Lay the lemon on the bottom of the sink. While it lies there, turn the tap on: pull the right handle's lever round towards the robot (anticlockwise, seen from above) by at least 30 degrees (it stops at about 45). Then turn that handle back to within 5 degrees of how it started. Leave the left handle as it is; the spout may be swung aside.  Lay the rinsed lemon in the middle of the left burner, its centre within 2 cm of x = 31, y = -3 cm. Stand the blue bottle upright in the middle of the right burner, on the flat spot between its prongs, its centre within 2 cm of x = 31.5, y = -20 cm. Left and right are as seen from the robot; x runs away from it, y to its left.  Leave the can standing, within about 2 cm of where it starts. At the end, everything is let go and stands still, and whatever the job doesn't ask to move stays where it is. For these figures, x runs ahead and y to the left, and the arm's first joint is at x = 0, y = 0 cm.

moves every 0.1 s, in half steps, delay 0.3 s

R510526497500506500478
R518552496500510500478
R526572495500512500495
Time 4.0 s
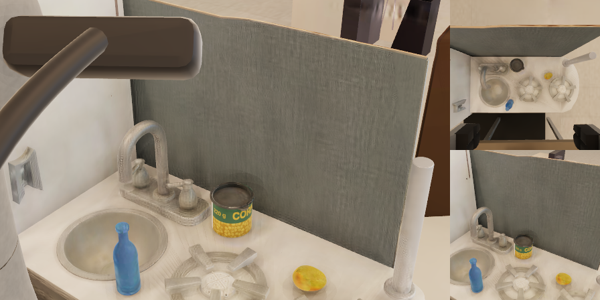C532 R495536406503600500581498441079e426453313

R526568497500514500508
R526564495500514500500
R516540496500508500500
R516542496500508500500
R520550496500512500500
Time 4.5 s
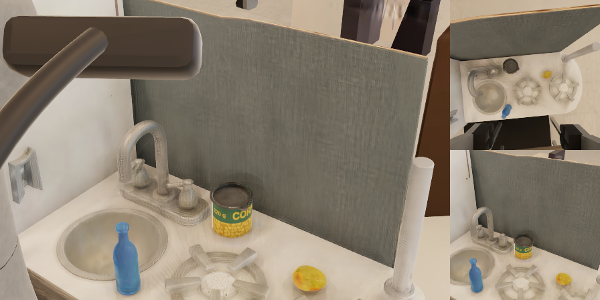C532 R500550405502600500574498433056e431450320

R527574493500514500500
R520548498500508500500
R516540498502506498500
R518546496502510500500
R525574493500514500500
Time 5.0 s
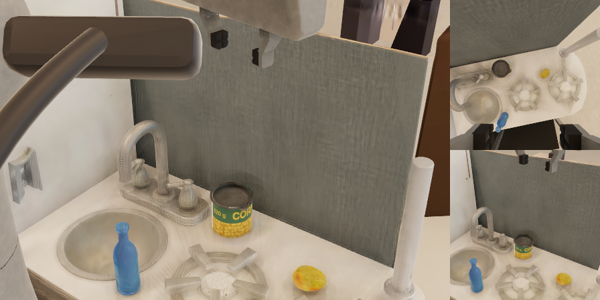C532 R505565403502600499567499425056e439447331

R520550498498508500500
R518540500500508500500
R518546496500512500500
R525572493500514500500
R518550500500508500500
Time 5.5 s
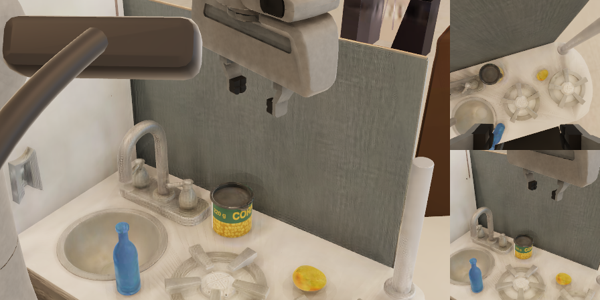C532 R509577402502600500560499420056e451447343

R518540500500508500500
R520546496500512500500
R525572493500514500500
R518550498502508500500
R516540500502508500500
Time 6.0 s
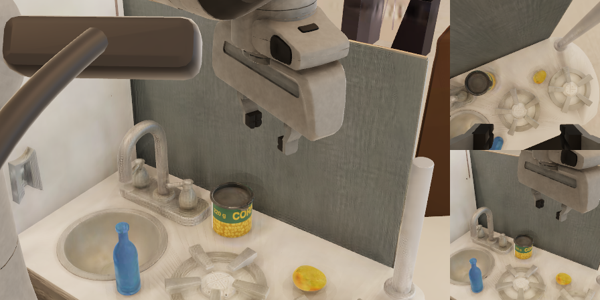C532 R514590401501600499551499414056e462449353

R518548498500512500500
R526574495500512500500
R520552498500508500500
R518540498500508500500
R518546498500512500500
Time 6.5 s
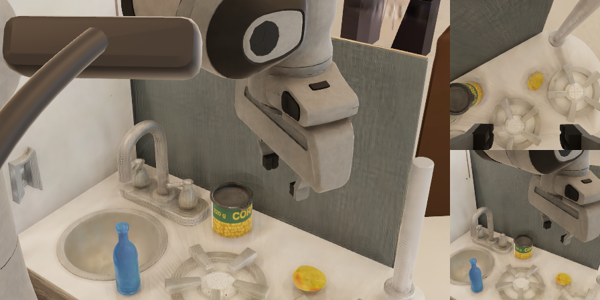C532 R519605399501600499541499409056e475457365

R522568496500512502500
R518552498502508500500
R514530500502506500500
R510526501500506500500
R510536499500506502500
